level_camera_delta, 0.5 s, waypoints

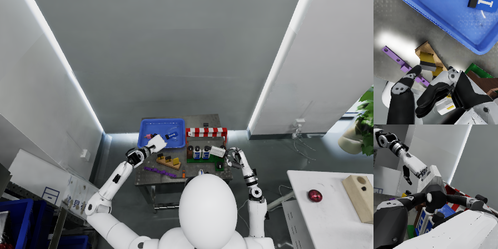R 217 910 524, -92 -24 32, 38 -32 87, 28, tips -5 111 212, -5 156 204, -15 117 145, -33 120 143, -51 125 142. L -170 981 602, 17 98 6, 80 -17 57, 47, tips 86 92 178, 89 167 183, 74 120 126, 90 121 117, 107 125 111. Camera 1117, 0 78 63, 100 0 0

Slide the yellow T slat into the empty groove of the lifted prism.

R500500500500500500472t500500500 L508527463507531523507t500500500i500500500
